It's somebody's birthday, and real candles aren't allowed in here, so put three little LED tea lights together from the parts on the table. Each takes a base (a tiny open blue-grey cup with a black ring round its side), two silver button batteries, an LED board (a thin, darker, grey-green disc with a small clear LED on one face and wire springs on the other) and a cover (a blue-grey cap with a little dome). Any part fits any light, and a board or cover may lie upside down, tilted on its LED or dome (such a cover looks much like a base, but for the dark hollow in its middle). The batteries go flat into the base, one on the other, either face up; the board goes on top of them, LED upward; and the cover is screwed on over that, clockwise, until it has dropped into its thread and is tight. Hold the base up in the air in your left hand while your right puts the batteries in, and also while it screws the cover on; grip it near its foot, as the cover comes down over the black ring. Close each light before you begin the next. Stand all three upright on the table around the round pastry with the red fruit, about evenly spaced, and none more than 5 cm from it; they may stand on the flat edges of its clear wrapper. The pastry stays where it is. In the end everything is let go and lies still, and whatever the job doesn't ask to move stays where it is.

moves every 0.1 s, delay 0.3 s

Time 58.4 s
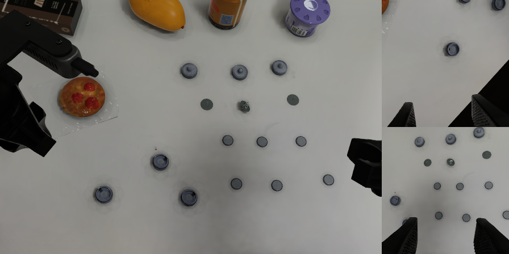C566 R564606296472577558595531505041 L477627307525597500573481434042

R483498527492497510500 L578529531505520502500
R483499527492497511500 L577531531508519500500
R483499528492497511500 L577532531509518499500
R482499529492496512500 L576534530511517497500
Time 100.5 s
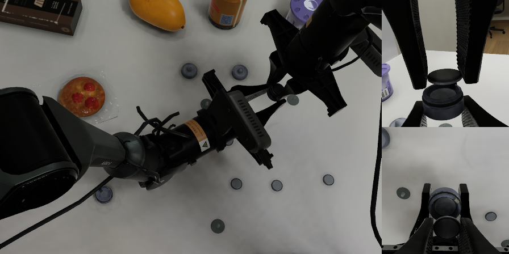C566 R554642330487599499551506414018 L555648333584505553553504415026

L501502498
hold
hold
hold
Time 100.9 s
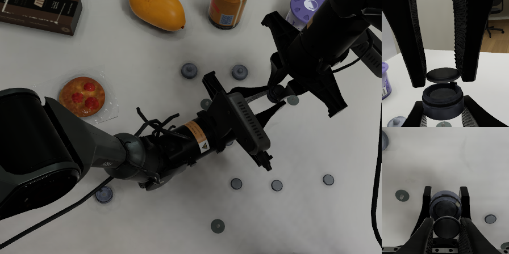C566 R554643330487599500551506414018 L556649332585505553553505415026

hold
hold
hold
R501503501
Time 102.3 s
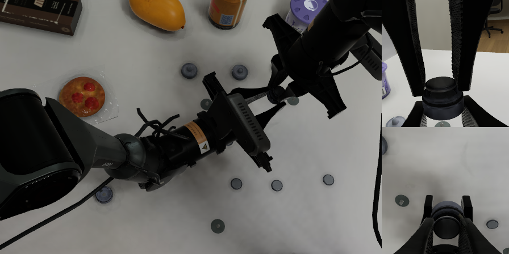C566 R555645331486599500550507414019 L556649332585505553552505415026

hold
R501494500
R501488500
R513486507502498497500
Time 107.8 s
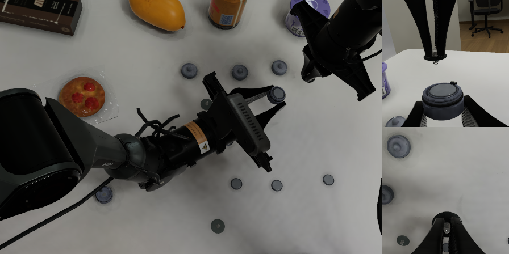C566 R563641335492600505552508415003 L556649332585505553552505415026

R486508492498500502498
R490507495
R493504498
R495502499
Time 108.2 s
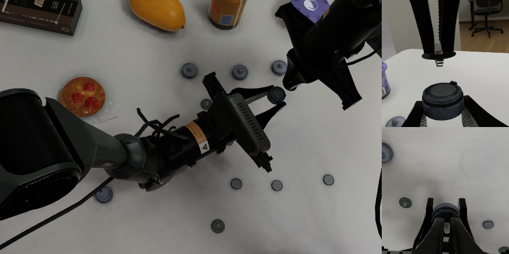C566 R557641331487599500551507414003 L556649332585505553552505415026

R495501499
R495500499
R496500498
R496500498
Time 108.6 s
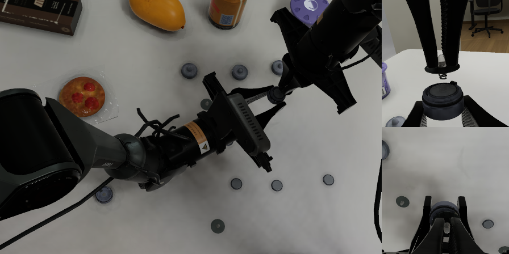C566 R557642331487599500551506414003 L556649332585505553552505415026

R497500499
R497500499
R498500500
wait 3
R499503500
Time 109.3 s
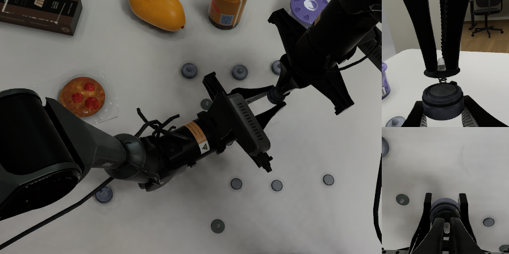C566 R556642331487599500550507414003 L556649332585505553552505415026

R497506500
R497507499
R498506499
R499503500
hold
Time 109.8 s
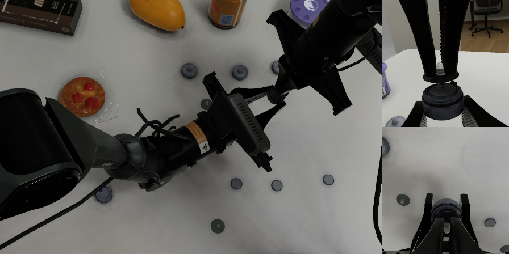C566 R555644331487599500550507414003 L556649332585505553552505415026

hold
hold
R499500500
hold
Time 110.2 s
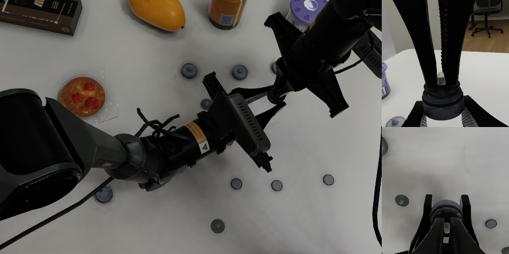C566 R555644330487599500550507414003 L556649332585505553552505415026

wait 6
R500500500500500501514
R500500500500501501510
R500500500500500501505
hold
R501494499
R502488499
R504490506500494497533 L493505500500500501490
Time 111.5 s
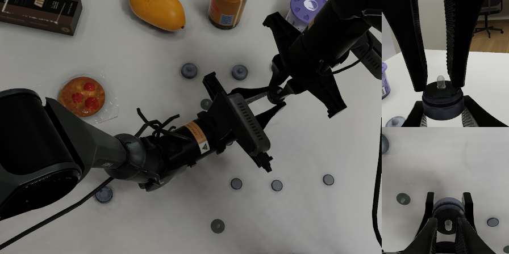C566 R554644331486599500550507414013 L556649332585505553552505415026

R505491513500489495533 L487511499499499502490
R502503525500487494519 L482509498
R500516533500487493500 L480506497
R492530541500489493500 L484493497500499501490
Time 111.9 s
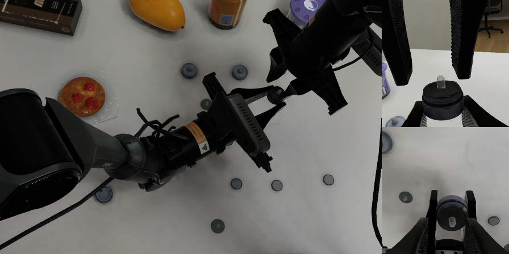C566 R555642334487599500554507416043 L554651331585506553552505415026

R485538545501491494500 L489481496
R483539542503490495500 L494475496502500499490
R485536537504489495500 L497476495502501498490
R489526529504490495500 L498483495
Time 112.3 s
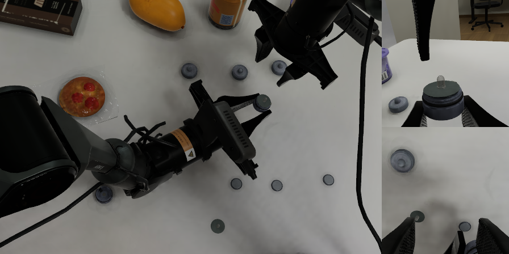C566 R552652345493600498563503422044 L550651330584508553553505415026

R493518522503491496500 L498487495
R497514513502494497500 L498493496
R500513509502496498500 L499496497
R501508506502498499500 L499500498
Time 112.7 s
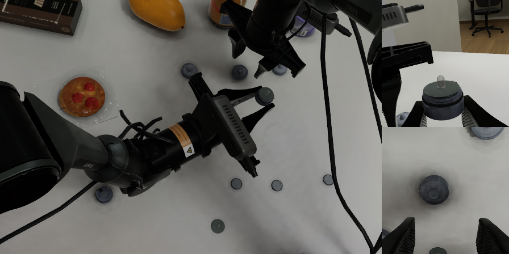C566 R547663353497600499570501428044 L550644329585505553552506415026

R501503505 L499500498
R501499504 L499500498
R501498503 L498500499
R501498502
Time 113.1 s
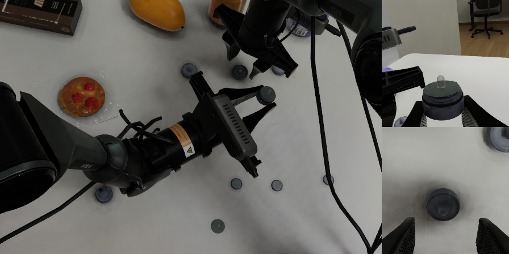C566 R547667355498600499571501430044 L550643328585505552552506415026

R501498502
R501498502
R501498502
R500498502
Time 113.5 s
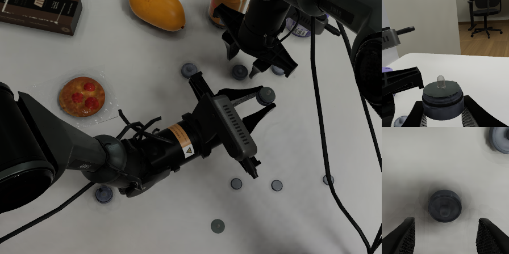C566 R547667355498600500571501430044 L549643328585505552552506415026

R500498502
R500499501
R499499501
hold
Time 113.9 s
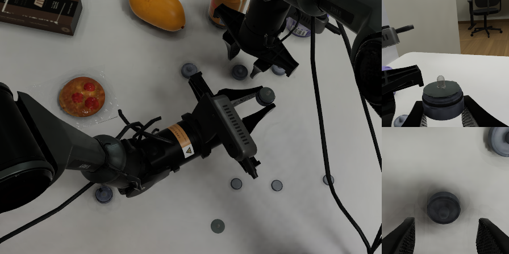C566 R547667356499600500572501431044 L549643328585506552552506415026

R499506501
R499513500
R499519500
R499523499
R500520497
R501515496
R501509496
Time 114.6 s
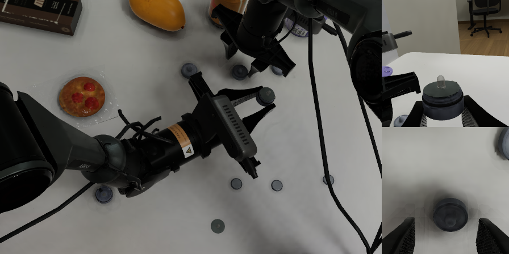C566 R546671357498600502572502431044 L549643328585506552552506415026

R501506496
R501506495
R501505495
R501505495
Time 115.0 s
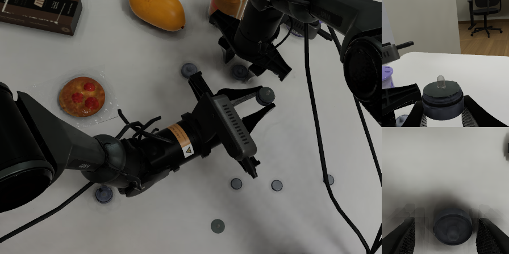C566 R546673357498600502572502431044 L549643328585506552552506415026

R501504496
R501503498
hold
hold
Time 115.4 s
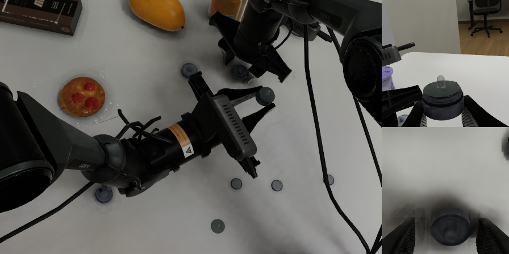C566 R547674356499600501573502431044 L549643328585506552552506415026

hold
hold
R500500500500500500472
R500500500500500500472
R500500500500500500485
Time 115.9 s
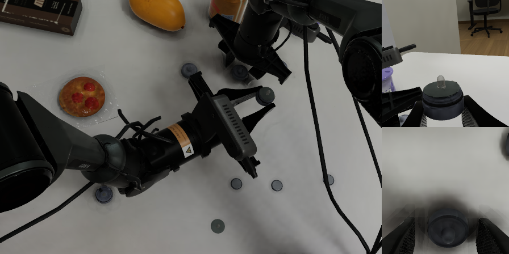C566 R547675356499600500573501431044 L549643328585506552552506415026

R500499500500500500489
R500493500500500500489
R500486500500500500489
R501482498500492500490 L501502499
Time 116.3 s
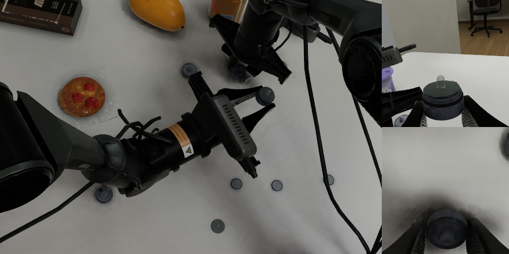C566 R547674356499600501573502431029 L549643328585506552552506415026

R501479497501484501490 L502503499
R501476493501471502490 L503506499
R502474489500461502490 L504508499
R502470485500451503490 L506511499498500499490
R503466483501445504490 L507512499
R504464481502441504490 L508512498497500498490
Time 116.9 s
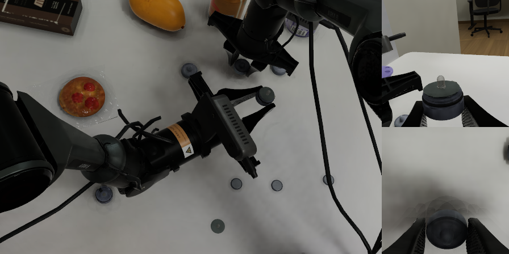C566 R547668355497600502588504453029 L549644328585506552552506415026

R505464480503440504490 L508512498495499497490
R505464479504439504490 L508512498494499496490
R504464478505439504490 L508512500494499496490
R504465476506438503490 L508511501497499497490
